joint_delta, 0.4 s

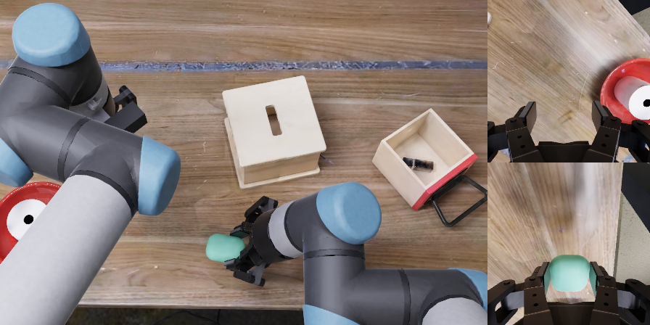R joints -181 -92 139 -142 -60 101, 371 3 96, 8 49 -87, -99 17 1, 41. L joints -201 -88 108 -111 -90 117, 499 203 203, 0 0 -100, -67 74 0, 60. Camera 108 -8 1046, 40 0 -92, 0 -100 0

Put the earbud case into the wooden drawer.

R410456359735414389460
